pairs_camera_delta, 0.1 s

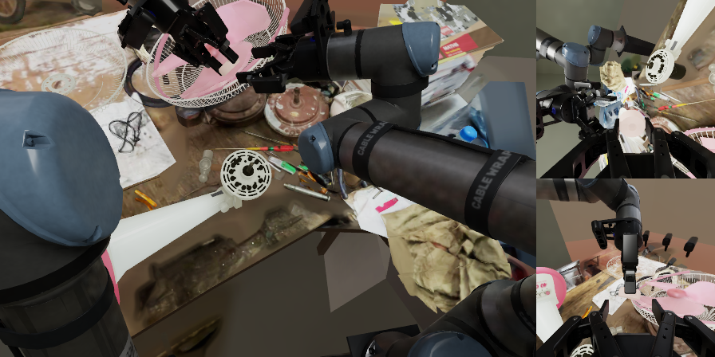R -40 -217 613, -87 -9 48, 35 -79 49, 73. L -82 -226 629, 72 57 39, -60 22 77, 45. Camera 746, 7 -51 -86

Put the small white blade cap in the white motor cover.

R: position x=-33 y=-4 z=+17 rotation rx=+0.1 ry=+0.0 rz=+0.0 grip=-1 | L: position x=+0 y=+0 z=+0 rotation rx=-0.1 ry=+0.1 rz=+0.0 grip=-40
